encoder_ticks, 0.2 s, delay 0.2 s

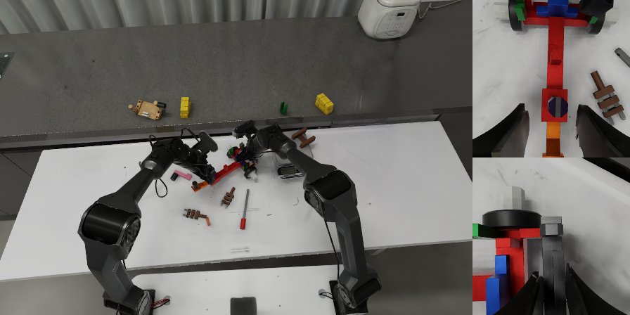R joints 26 126 -101 6 45 -9, 470 -49 46, 30 23 -93, 55 -83 -3, 17. L joints -19 104 -76 -24 47 50, 379 94 111, 25 -37 -90, -84 -55 0, 37. Camera -98 10 933, 53 -1 -85, -5 -100 -2
2340,3487,901,2113,2557,1943,17,1836,3227,1183,1775,2584,2621,37

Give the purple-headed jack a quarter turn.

2340,3487,901,2113,2557,1943,0,1826,3244,1200,1760,2550,2636,38
